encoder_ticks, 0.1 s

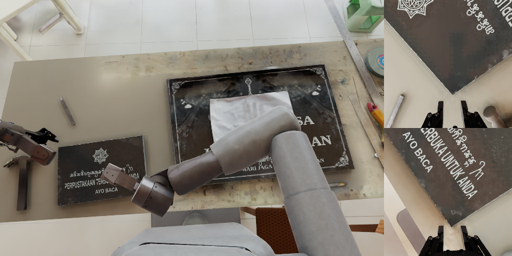R joints 72 -2 -107 -106 134 32 -64, 166 147 40, 3 25 -97, 85 -51 -11, 27. L joints -102 79 129 -79 4 -36 -57, 351 484 40, -1 -15 -99, -83 55 -7, 28. Camera 156 -17 855, 26 0 -96, -6 -100 -2
2863,2025,832,836,3577,2413,1315,27,885,2943,3520,1146,2089,1633,1395,28

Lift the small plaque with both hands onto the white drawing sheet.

2858,2028,827,836,3569,2412,1316,28,890,2942,3522,1146,2093,1636,1403,28
